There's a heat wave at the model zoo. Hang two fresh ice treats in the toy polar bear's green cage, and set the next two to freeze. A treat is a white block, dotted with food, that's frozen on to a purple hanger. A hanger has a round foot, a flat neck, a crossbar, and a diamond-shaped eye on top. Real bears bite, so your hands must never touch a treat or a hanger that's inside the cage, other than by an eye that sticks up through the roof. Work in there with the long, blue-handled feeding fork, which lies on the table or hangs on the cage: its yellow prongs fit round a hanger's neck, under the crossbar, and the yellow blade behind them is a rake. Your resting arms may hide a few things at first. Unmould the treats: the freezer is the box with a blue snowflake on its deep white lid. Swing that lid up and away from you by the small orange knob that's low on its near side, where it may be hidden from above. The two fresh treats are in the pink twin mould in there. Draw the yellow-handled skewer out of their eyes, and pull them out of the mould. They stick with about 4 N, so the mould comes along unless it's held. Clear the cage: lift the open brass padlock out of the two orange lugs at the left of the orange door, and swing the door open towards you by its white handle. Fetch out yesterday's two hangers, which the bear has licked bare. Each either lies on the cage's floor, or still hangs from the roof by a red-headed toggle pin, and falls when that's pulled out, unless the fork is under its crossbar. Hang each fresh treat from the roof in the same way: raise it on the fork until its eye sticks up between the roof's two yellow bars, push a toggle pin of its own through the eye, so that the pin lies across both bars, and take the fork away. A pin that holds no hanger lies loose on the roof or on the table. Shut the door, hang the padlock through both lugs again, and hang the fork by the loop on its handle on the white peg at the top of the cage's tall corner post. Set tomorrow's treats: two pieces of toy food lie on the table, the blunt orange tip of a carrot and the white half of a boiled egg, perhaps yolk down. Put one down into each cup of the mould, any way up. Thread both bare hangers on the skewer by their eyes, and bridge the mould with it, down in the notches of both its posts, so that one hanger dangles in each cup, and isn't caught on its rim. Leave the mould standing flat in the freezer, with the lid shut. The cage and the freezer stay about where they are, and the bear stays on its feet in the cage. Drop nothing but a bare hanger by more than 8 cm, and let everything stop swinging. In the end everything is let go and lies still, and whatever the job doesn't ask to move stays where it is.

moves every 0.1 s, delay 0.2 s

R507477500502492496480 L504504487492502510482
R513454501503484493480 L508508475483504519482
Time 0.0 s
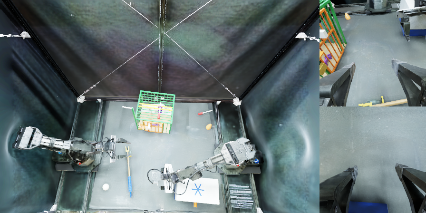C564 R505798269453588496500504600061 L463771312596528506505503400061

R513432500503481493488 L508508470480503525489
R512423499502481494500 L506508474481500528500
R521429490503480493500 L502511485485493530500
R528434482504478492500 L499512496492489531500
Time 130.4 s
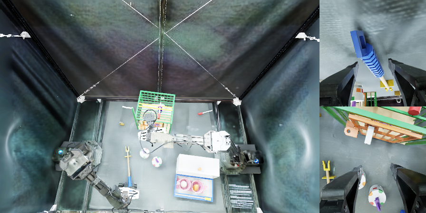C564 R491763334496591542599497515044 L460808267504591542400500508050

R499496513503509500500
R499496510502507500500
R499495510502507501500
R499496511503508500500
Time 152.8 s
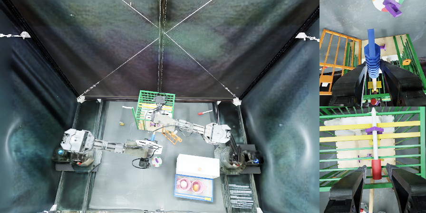C564 R503760361507588546599499487030 L494772324510590543403500523020

R500500501501500499470 L499498502
R500500501501500499470 L499497503
R499500501500500500484 L499497504
R499501501500500500487 L499497505
R499500501501500500487 L500497506
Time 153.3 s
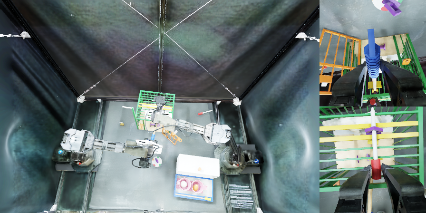C564 R503760361509588546599498486014 L494772324510590543403499523020

R499500501501500500487 L501497506
L502494503
L502492501
L503492498
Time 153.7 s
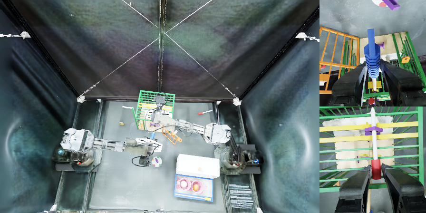C564 R503760361509588547599498486014 L493772326509590543403499523020

L502491498
L502489498
L502489498
L502492498
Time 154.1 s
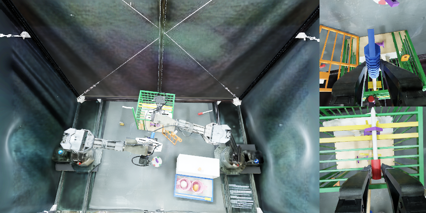C564 R503760361509588547599498486014 L493770327509590543403498523020

L502494498
L502495498
L502495498
L502495498
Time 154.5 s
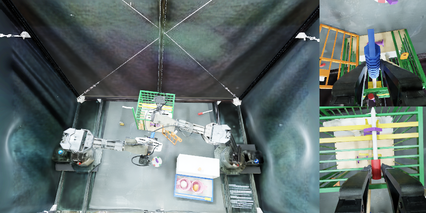C564 R503760361509588547599498486014 L493769327509590543403498523020

L502497498
L501498498
L501499499
hold
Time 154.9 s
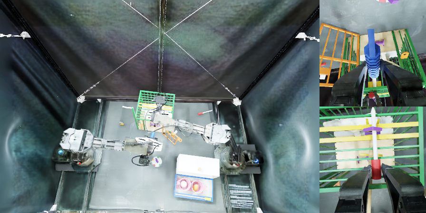C564 R503760361509588547599498486014 L494768326509590543403499523020

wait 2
R497499485500499500490
R494498473500498501490
R495499471
R497498470
R498497466
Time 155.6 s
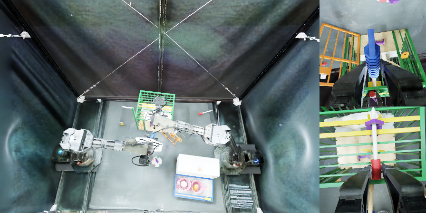C564 R502760358508587548599499485014 L494768326510590543403499523020

R497496464499497500490
R497482466498497500490
R498469472498497500490
R500471487
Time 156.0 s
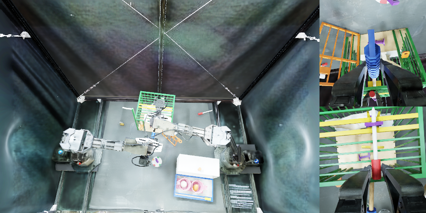C564 R502760354509587549599499484014 L494768326510590543403499524020

R502482498 L500499502
R502492501
R502494501
R502494501
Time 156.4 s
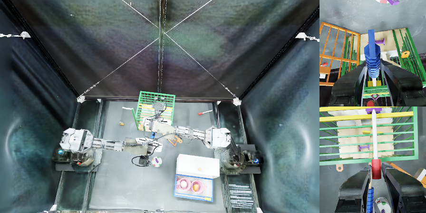C564 R501754348508588547599499486014 L494768326510590543403499524020

R502494501
R501494501
R501495500
R501496501
R501497500
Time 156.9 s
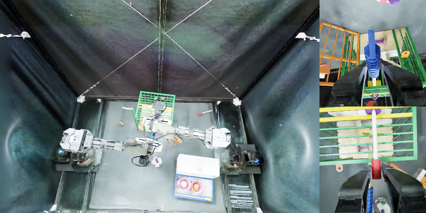C564 R501753348508588547599498486014 L494768326510590543403499523020

R501497500
R501497500
R501497500
R500498500
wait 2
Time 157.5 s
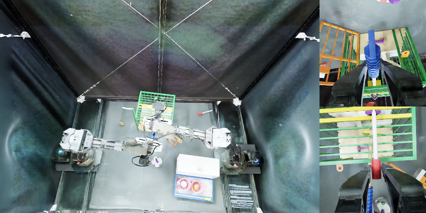C564 R501753348508588548599499486014 L494768326510590543403500523020

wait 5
R507501513498500499490 L499504497
R515501526496500499490 L498508492
R517501529495501499490 L497509491
R512502518497501499490 L494516488499501502490
R504505504 L491521484498501503490
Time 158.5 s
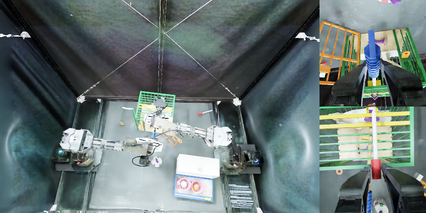C564 R504751353507589546599499487014 L494768326511590543403501522020

R500506495 L490521479498501503490
R500505495 L490519475
R500505495 L493516473501500502490
R500505495 L495516473
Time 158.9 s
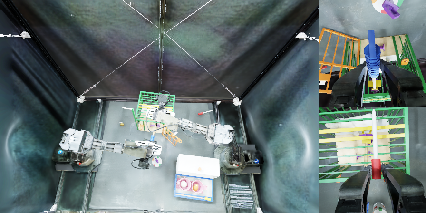C564 R506751357508589544599499485014 L493772322510590542402501522020

R500504496 L486516472503505502490
R500502497 L477515469503509503490
R499501498 L470511467502512502490
L467507468500513501490
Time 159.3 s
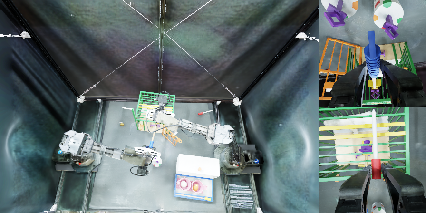C564 R506752356508590544599498486014 L491775313511590543403500524020

L472506474500511501490
L472506473500509501490
L471507470501507502490
L470507467501507502490
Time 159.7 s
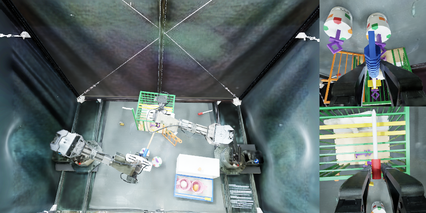C564 R506752356508590544599498486014 L482776303517589542407501537020

L465510472501506502490
L460512479501504502490
L457513483501503502490
L469512489501503503490
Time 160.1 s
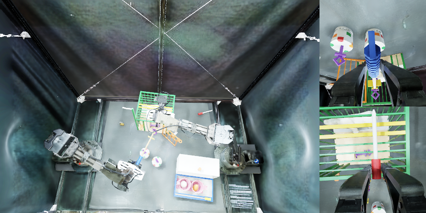C564 R506752356508590544599498486014 L473777292521589540410502543020

L468513490501503503490
L462514491501502503490
L456516488501503503490
L466513490501503503490
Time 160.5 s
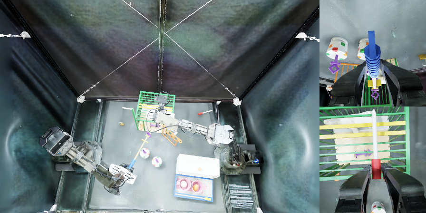C564 R506752356508590544599498486014 L463778288522589539411502545020

L466515493502502503490
L462518494502501503490
L457520491502503503490
L467517494502503503490
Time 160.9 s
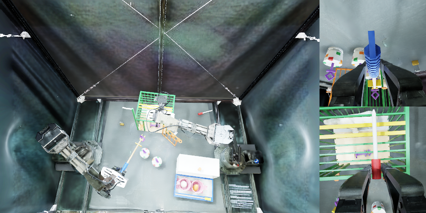C564 R506752356508590544599497486014 L452781284523590538412503547020

L481526504503503503490
L490537513503502503490
L493543515503502503490
L494533513503501503490
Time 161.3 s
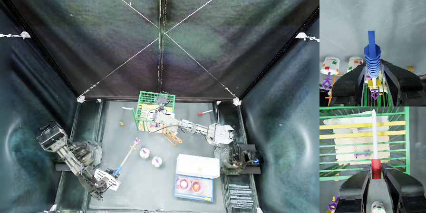C564 R506752356508590544599497486014 L444786281524590537413503550020

L494529512503501503490
L495528511503500503490
L494528510503500503490
L494525510503500503490
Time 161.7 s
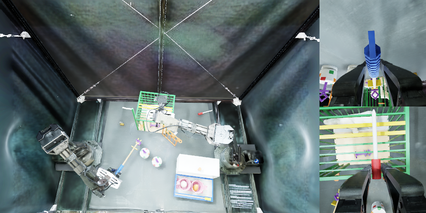C564 R506752356508590544599497486014 L444796283525590536414503551020

L493519509503500503490
L493517508503500503490
L492517508503500503490
L491517508503500503490
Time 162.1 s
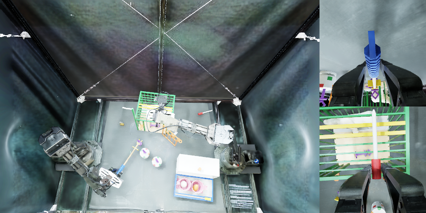C564 R506752356508590544599497486014 L445801284525590536414503552020

L491517507503500503490
L491517508504500504490
L492516508503499504490
L491513508503499503490
